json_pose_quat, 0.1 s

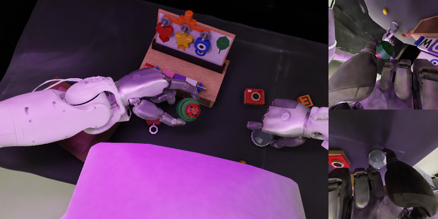R 380 -212 33, 1 -2 -100, -50 -87 1, 52, tips -54 -65 201, -52 -129 200, -26 -77 97, -6 -78 92, 12 -86 82. L 366 13 152, -17 -83 -53, 95 -28 14, 52, tips -52 67 197, -52 133 198, -27 81 94, -5 83 90, 13 89 80. Camera 174 24 794, 27 6 -96, 21 -98 0
{"right": {"position": [0.380, -0.212, 0.033], "rotation": [0.007, 0.966, -0.258, 0.007], "gripper": 0.052, "thumb": [-0.054, -0.065, 0.201], "index": [-0.052, -0.129, 0.200], "middle": [-0.026, -0.077, 0.097], "ring": [-0.006, -0.078, 0.092], "little": [0.012, -0.086, 0.082]}, "left": {"position": [0.366, 0.013, 0.152], "rotation": [0.337, 0.722, 0.494, -0.348], "gripper": 0.052, "thumb": [-0.052, 0.067, 0.197], "index": [-0.052, 0.133, 0.198], "middle": [-0.027, 0.081, 0.094], "ring": [-0.005, 0.083, 0.090], "little": [0.013, 0.089, 0.080]}}

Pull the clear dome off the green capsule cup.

{"right": {"position": [0.380, -0.212, 0.030], "gripper": 0.009}, "left": {"gripper": 0.007}}
